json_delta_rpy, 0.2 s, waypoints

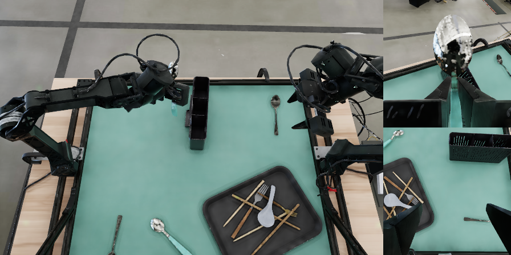R 78 -266 296, -1 53 -85, 100 0 -2, 80. L 211 85 246, 63 -46 -62, -43 -88 21, 8. Camera -298 21 1016, 42 0 -91, 0 -100 -1

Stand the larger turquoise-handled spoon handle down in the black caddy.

{"right": {"position": {"x": -0.1, "y": -0.1, "z": 0.1}, "rotation": {"roll": 0.0, "pitch": 0.0, "yaw": 0.1}}, "left": {"position": {"x": 26.4, "y": -31.6, "z": 8.0}, "rotation": {"roll": 0.5, "pitch": -5.1, "yaw": -0.1}, "grip": 0.00}}
